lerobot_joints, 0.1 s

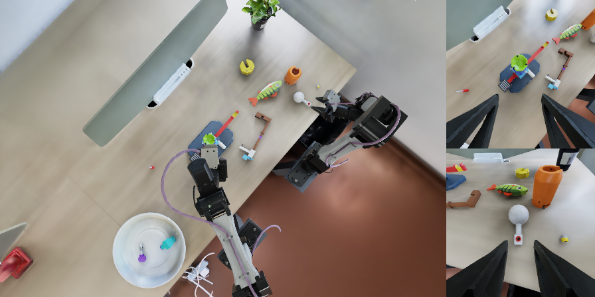R joints -90 111 48 -46 -57 -110, 142 -443 42, 84 19 -52, 20 -98 -3, 39. L joints -25 80 71 -48 12 17, 311 42 226, 40 -41 -82, -71 -70 0, 63. Camera 240 50 1176, 7 -7 -100, -75 -66 0
{"right_j1.pos": -89.8, "right_j2.pos": 111.5, "right_j3.pos": 47.9, "right_j4.pos": -45.6, "right_j5.pos": -56.6, "right_j6.pos": -110.3, "right_grip.pos": 44, "left_j1.pos": -24.6, "left_j2.pos": 80.0, "left_j3.pos": 71.0, "left_j4.pos": -47.8, "left_j5.pos": 11.8, "left_j6.pos": 17.5, "left_grip.pos": 70}

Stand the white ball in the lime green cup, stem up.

{"right_j1.pos": -89.8, "right_j2.pos": 111.5, "right_j3.pos": 46.8, "right_j4.pos": -45.1, "right_j5.pos": -57.3, "right_j6.pos": -110.0, "right_grip.pos": 45, "left_j1.pos": -24.6, "left_j2.pos": 80.0, "left_j3.pos": 71.0, "left_j4.pos": -47.8, "left_j5.pos": 11.8, "left_j6.pos": 17.5, "left_grip.pos": 70}
